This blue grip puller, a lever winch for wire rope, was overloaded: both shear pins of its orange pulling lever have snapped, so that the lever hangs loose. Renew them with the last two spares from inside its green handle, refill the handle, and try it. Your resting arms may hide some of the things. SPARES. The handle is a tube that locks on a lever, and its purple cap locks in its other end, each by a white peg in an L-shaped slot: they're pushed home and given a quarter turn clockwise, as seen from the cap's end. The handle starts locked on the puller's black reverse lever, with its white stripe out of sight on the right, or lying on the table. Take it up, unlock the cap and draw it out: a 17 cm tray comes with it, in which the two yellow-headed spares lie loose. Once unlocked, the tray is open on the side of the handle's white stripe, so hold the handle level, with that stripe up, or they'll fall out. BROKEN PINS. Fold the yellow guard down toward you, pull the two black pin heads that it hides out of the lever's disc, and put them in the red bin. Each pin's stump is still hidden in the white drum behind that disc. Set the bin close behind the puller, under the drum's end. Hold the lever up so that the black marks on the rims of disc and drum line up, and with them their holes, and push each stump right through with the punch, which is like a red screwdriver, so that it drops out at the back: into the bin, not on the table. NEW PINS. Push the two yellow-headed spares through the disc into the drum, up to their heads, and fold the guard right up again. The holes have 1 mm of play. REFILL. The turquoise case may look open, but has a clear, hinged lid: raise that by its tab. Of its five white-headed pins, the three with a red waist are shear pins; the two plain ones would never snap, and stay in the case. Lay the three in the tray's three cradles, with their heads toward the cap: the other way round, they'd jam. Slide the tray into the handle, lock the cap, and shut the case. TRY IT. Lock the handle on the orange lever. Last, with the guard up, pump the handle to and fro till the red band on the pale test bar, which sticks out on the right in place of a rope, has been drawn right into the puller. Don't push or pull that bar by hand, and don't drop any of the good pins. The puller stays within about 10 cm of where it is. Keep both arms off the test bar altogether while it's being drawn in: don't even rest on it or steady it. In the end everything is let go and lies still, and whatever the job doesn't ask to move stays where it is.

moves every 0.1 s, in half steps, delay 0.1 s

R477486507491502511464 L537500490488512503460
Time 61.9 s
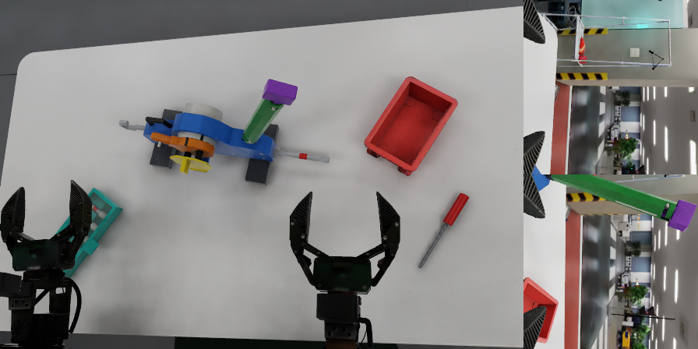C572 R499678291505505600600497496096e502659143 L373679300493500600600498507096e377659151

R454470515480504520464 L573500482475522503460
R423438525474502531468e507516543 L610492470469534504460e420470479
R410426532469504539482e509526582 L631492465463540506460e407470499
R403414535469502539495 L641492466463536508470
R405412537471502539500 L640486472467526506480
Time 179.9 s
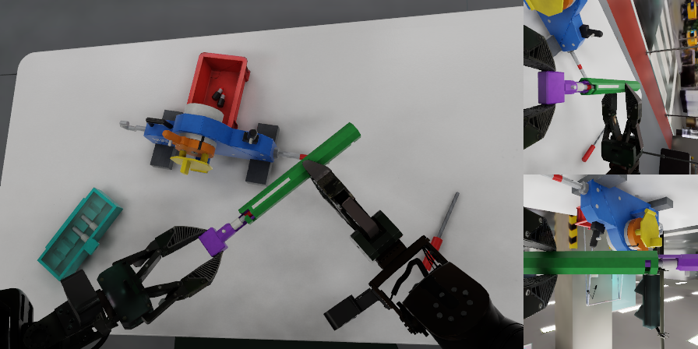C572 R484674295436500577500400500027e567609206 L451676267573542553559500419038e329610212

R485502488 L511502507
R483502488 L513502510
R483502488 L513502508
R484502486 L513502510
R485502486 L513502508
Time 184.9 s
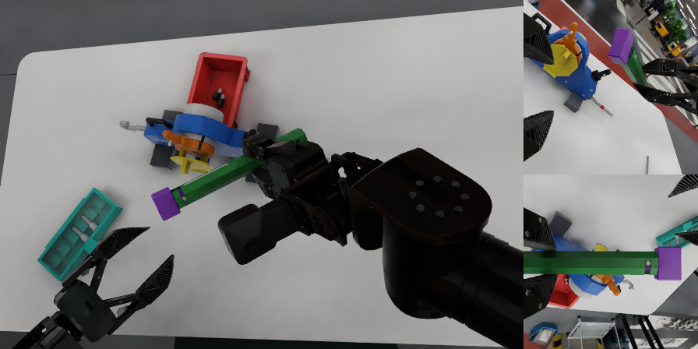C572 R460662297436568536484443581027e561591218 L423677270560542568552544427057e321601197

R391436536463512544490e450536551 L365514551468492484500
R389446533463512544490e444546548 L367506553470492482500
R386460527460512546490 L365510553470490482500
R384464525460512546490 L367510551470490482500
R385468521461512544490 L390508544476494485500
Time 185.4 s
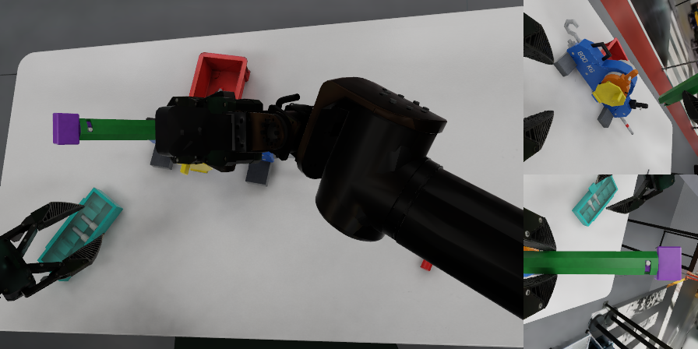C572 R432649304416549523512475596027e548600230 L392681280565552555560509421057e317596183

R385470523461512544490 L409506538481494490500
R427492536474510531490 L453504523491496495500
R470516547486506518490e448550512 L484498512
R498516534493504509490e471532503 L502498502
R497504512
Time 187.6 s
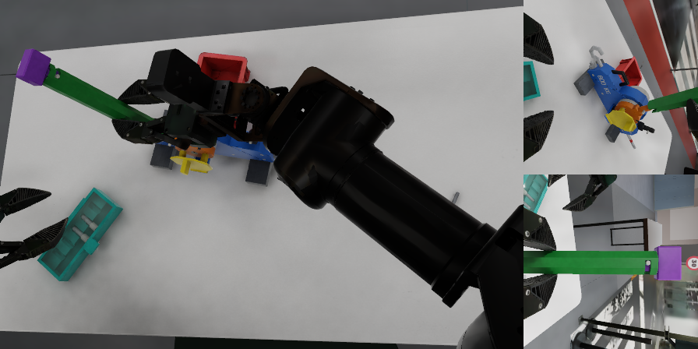C572 R418652312407531520521500598027e534613234 L380682284566553553563500422057e317595184

R510522497
R510522497
R508520497
R508522497
R508520497
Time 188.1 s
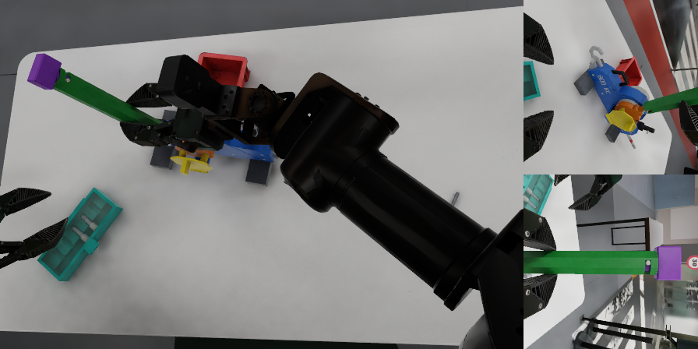C572 R420655312407531521522500598027e534614234 L380682284566553553563500422057e317595184

R508524497
R508522497
R508522497
R508522497
R509524495
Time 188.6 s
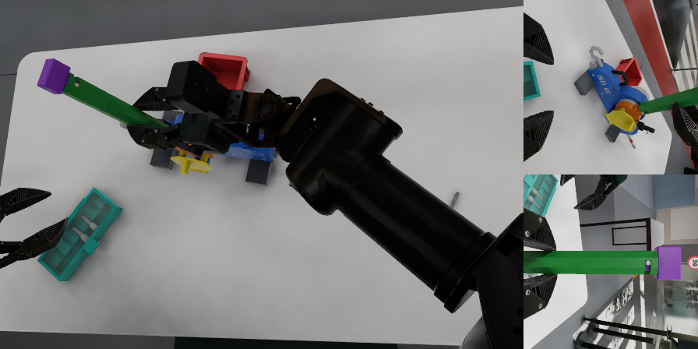C572 R421658312407531521522500598027e534616233 L380682284566553553563500422057e317595184

R506518497
R504512496
R502508498
R502506498
R502506498
R502508498
R502508498
R502506498
R502506498
R502506498
R502506498
R502506498
R502506498
R502506498
R502506498
R502506500506514497490 L521472510503492488493
R502506502513528495490 L540444519507484477493
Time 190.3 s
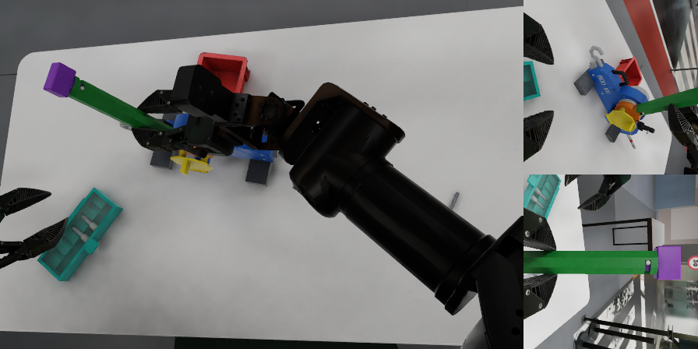C572 R421660312408531525525498597027e536617232 L381680286566550555565498424056e317595184

R504504498515536496490 L562420523508476465494
R506504501515540496490 L569410526509470459500
R506504501515542496490 L577406527509470457500
R506504501515542496490 L580406525509470457500
R508502499515540496490 L583408528509472457500
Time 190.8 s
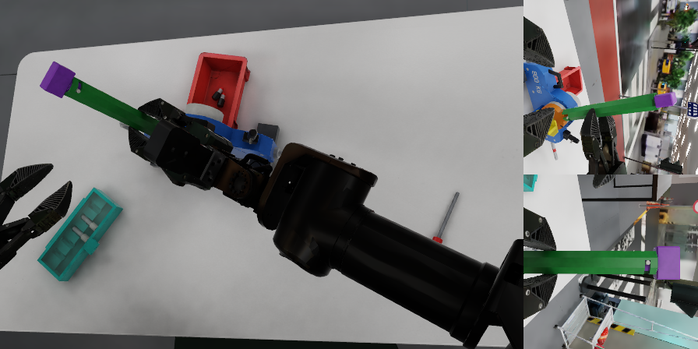C572 R422660312425528560558483580027e540621227 L397655295561520577579479443050e318597187

R506504499515540496490 L585412530507474459500
R504506500515540496490e469546490 L572450539503486474500
R504506500515540496490e457550491 L559482545501496488500
R506506503514542498490 L524496533
R504506502515542496490 L511496509e503512506
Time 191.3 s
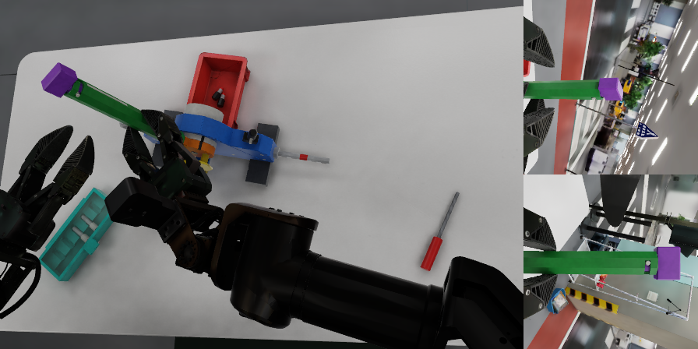C572 R423659313453518587582471550027e532630226 L413643304553505584580465452050e321601200

R504506502513538495490 Le499508492
R504506502510534497490
R504506502504520498490
R502508502500506500490
R504506502
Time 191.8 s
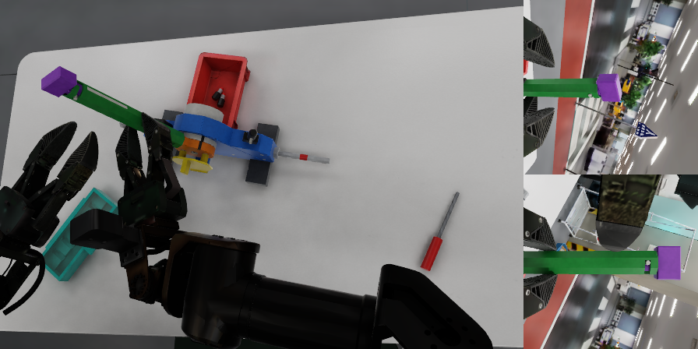C572 R423659313474511596590466529027e521636225 L413643304553506585580465452050e322602201

R504506502
R504506502
R504506502
R504506502
R504506502
R504506502 L512502519
R504506502 L525504541500498500500
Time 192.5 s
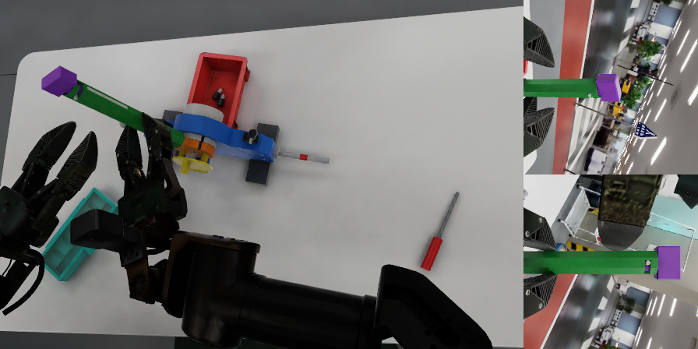C572 R423659313474511596590466528027e521637225 L413643306553506585580465452050e323603203

R504506502 L534500550
R504506502 L534498550502498498500
R504506502 L518498532502498498460
R504506502 L507498511500500498460
R504506502 L498500502500500500460
